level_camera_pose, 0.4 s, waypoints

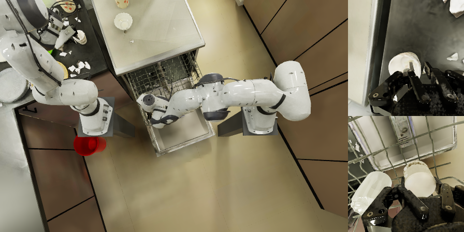R -174 1411 295, -11 99 0, 6 0 -100, 62. L -591 1086 674, 20 97 16, -76 26 -60, 30. Camera 1129, 0 98 18, 100 0 0
R457853324489599500506500400062 L352771418520597516424526440030

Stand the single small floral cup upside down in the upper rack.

R457854324490599500506501400022 L352772419521597516425526440030
